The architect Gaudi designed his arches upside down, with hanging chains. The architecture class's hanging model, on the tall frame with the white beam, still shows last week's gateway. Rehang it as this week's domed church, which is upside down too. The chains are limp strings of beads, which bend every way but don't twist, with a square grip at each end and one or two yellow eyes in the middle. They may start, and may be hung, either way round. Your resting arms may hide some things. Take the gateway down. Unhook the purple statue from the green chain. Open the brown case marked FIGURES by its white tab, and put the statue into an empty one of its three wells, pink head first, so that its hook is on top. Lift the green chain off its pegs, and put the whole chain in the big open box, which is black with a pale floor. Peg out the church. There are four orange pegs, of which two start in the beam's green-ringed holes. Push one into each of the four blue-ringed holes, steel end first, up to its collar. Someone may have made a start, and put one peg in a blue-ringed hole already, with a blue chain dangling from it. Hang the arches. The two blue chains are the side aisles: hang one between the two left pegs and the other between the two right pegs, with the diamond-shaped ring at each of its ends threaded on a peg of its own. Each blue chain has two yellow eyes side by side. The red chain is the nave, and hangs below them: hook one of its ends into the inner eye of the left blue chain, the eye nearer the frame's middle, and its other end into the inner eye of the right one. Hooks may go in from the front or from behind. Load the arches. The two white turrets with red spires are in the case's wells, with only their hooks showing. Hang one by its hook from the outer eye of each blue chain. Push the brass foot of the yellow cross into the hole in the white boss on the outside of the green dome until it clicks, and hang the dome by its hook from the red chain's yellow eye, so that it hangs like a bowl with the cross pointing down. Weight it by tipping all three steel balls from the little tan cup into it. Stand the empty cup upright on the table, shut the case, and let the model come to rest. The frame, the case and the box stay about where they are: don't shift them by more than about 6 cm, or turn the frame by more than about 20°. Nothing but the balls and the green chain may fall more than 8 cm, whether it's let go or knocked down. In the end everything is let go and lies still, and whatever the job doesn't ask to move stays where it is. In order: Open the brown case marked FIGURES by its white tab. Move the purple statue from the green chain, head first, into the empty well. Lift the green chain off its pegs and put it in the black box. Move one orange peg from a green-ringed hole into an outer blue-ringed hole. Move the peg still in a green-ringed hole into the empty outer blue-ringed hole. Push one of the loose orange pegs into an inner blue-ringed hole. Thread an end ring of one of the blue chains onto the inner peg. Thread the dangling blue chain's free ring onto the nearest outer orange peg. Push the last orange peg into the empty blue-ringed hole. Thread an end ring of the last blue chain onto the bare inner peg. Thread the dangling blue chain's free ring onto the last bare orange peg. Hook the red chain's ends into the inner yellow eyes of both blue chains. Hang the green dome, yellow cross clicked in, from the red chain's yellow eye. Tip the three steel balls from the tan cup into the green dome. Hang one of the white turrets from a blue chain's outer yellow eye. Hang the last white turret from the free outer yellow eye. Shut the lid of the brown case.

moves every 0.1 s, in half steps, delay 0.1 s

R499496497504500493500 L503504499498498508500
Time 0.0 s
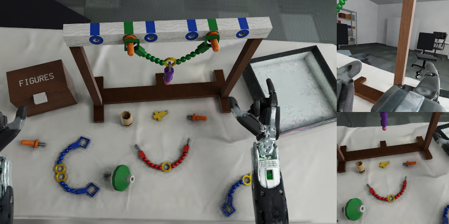C566 R563643332450484585587490549096e576669229 L415641320536457582407488535095e420667219

R499492495507502488500 L504508500495496513500
R496488486514502476491 L507514500488490528491
R494482478521502464491 L513520498484486539491
R493476473527504453488 L518526497481484549488
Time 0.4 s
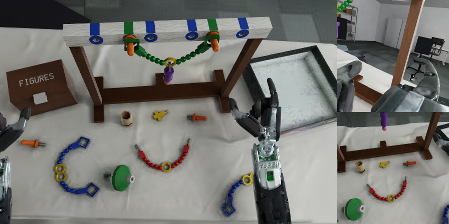C566 R562641330449484585585475547092e578668228 L416643320537468587408475531091e418666218

R492472470531506446492 L520530498479482557492
R492470470532506445488 L520530498477482560488
R491470467532504445491 L521530496477482560492
R491470467532504445489 L521528496478482559489
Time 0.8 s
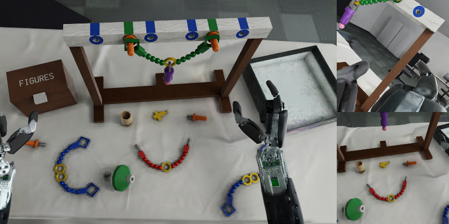C566 R560635324446486583568434532073e586665225 L420650320531499595422443525073e413663215

R491472467532504445492 L523530497478482559491
R490472469532504445489 L523530497478482559488
R492472470531504446492 L523530497477482560492
R493474473527504453491 L523528500477482560489
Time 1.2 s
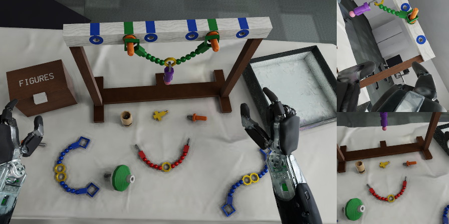C566 R558629317444489582535407511057e594659223 L423657319510526596450418528056e407658216

R493478475524504458494 L523528500478484559491
R494482483518502469495 L519522504478486554490
R496486486513500478500 L513518510479484552494e488480544
R497490489510500483500 L504510533490492529500e517510538
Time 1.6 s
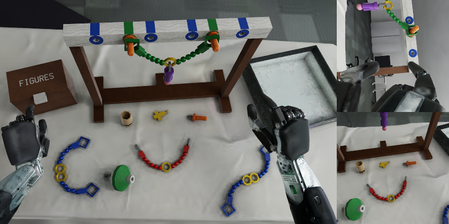C566 R557625313443491582508400495046e600655221 L427662319482542589484409539039e401652223

R498494492508500486500 L498512552
R498496496506500494500 L489506556
L489500551
L491498536502500501494e532524516
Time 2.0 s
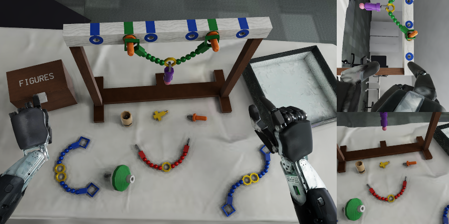C566 R557624311443492581501400490046e601653221 L426664329478543588490410541038e405654230

L493498524502500501494e534528506
L497504510
hold
hold
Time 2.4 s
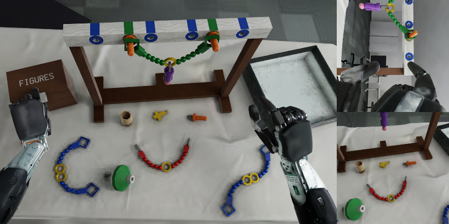C566 R557624311443491581501401490046e601653221 L425664333478542588490409541032e409657233

hold
L499488502495500497500
L498476503490500497500
L496446511486500496500
L494428518480500495500e488474532
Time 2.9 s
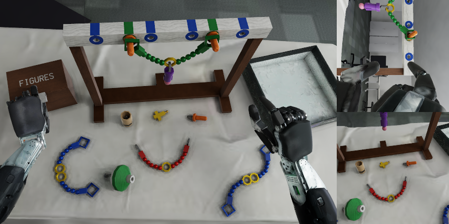C566 R557624311443491581501401490046e601653221 L425661334478548585488412547032e408655235

L491420532479502497500e496470546
L485424542478500494500
L481432553478500494500
L478440561478500494500
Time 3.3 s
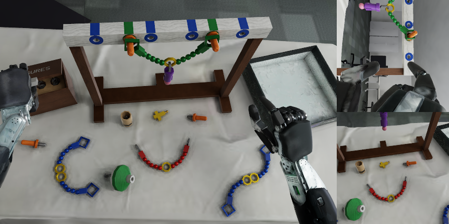C566 R557624311443491581501401490046e601653221 L423647341481564574485423562032e407647244

L475454567478498494500
L473462570478498494500
L475478567478500494500
L480490562481500493500
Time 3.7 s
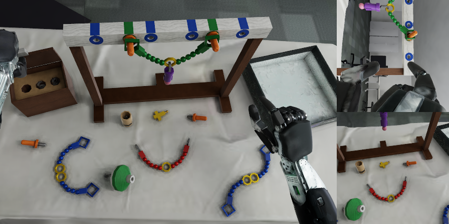C566 R557624311443491581501401490046e601653221 L417639354484577562482436575032e411636259

L484498551485498494500
L488500544487498495500e533446542
L492502530490500497500e526454531
L493500519496500500500
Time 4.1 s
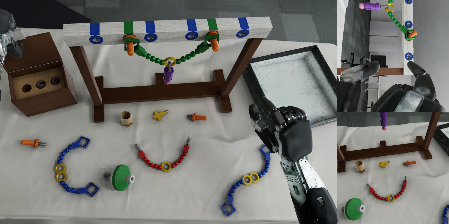C566 R557624311443491581501401490046e601653221 L414639364487584552479446582032e418626269

L498502511
hold
hold
hold
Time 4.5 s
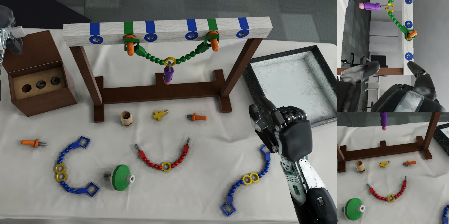C566 R557624311443491581501401490046e601653221 L413639366487585551478447582032e420622271

hold
L501490494500502500508
L503480490502502501508
L501466487502500501510
L501458482502498501510
L509442473502502504506
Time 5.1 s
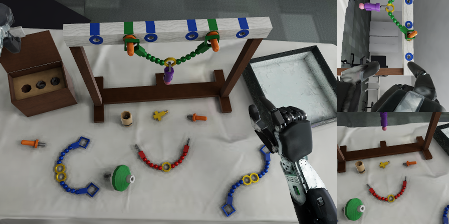C566 R557624311443491581501401490046e601653221 L414634364487585552479447582036e418623269

L517434463501506505500
L541454438507520516500
L563482416511532525500e425508438
L571500405508536530500e423492433
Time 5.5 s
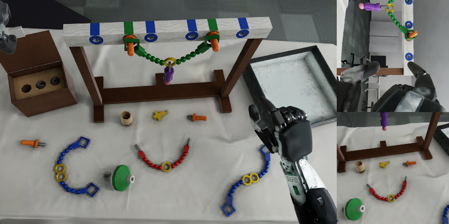C566 R557624311443491581501401490046e601653221 L422623354487582556492442581037e410624263

L570498404509538533500
L577498411508538530500
L582498418509536528500
L588498431510542531500e478458483
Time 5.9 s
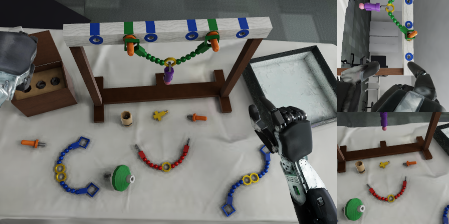C566 R557624311443491581501401490046e601653221 L438622335486574566527439574037e398622253

L592498440508548535500e487450495
L595492451510550538500
L603492462510554538500
L608496470508554537500
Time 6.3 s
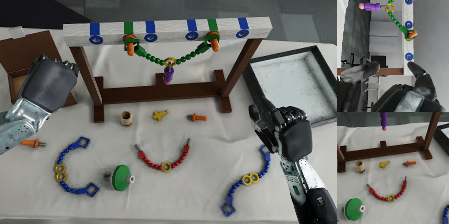C566 R557624311443491581501401490046e601653221 L458622324492566574566447554037e398615253

L610496474509554536500e537476544
L611502484508554535500e545474549
L607508495508554537500
L604518507506554538500
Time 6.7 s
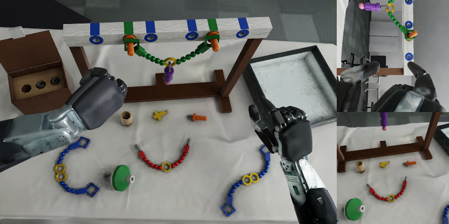C566 R557624311443491581501401490046e601653221 L481622320507561579593468517037e406612262

L604524516503552539500
L594524525505548535500
L587524530504546533500
L559524546501524519500
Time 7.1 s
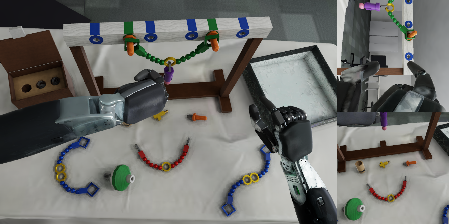C566 R557624311443491581501401490045e601653221 L504628324521563575597498474037e422610273

L536522558
L518520552
L514516540
L507510527
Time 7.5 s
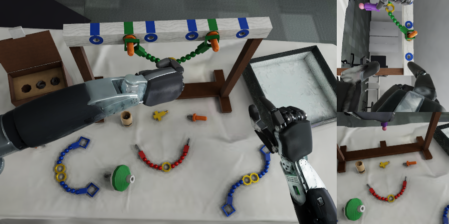C566 R557624311443491581501401490045e601653221 L509631334522563574596500472037e431610277

L505508519
L501504510500500500486
L501502503500500500486
L500500500500500500495
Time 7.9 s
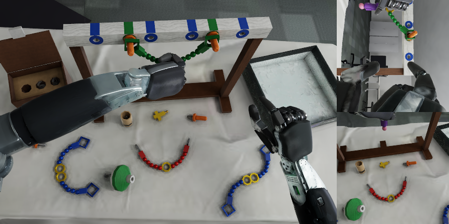C566 R557624311443491581501401490045e601653221 L510633337521563574596500473033e434610277

hold
hold
hold
L500500500500500500487
L500500500500500500487
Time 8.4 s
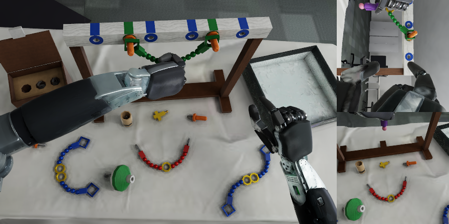C566 R557624311443491581501401490045e601653221 L510633337521563574596500473026e434610277

hold
hold
hold
hold
L500500500500500500486
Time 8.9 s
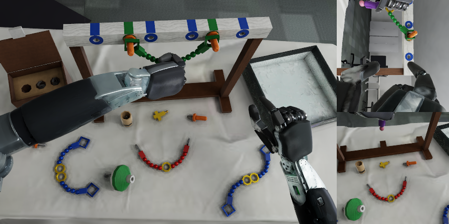C566 R557624311443491581501401490045e601653221 L510633337521563575596500473020e434610277

L500500500500500500486
L500500500500500500486
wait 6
L501494498
L501488498
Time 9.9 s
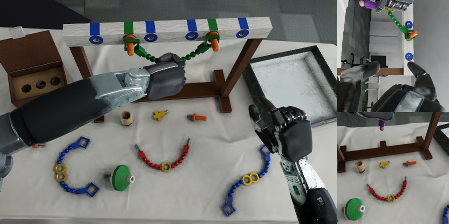C566 R557624311443491581501401490045e601653221 L510633337521563574596500473020e434610277

L502488489
L500490479
L500494472
L501498470
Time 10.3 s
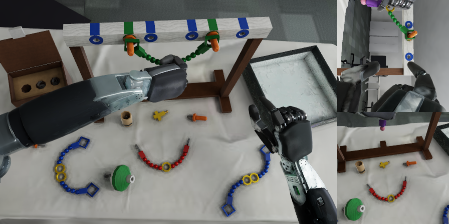C566 R557624311443491581501401490045e601653221 L511631334521563574596500472020e433609277

L501500475
L502502480
L501500491
hold
